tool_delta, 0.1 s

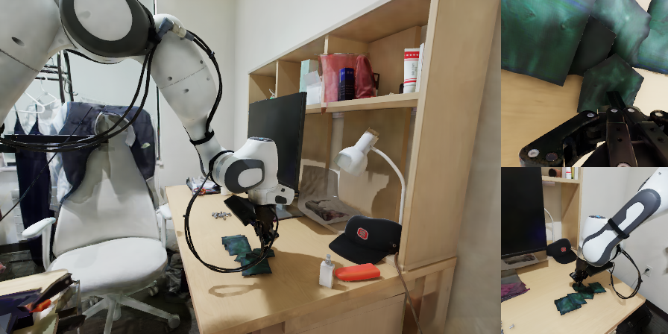R 53 371 707, 7 99 15, -46 -10 88, 0. Camera 390, 0 16 99, 100 -2 0

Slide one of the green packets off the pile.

R484490515502501499499
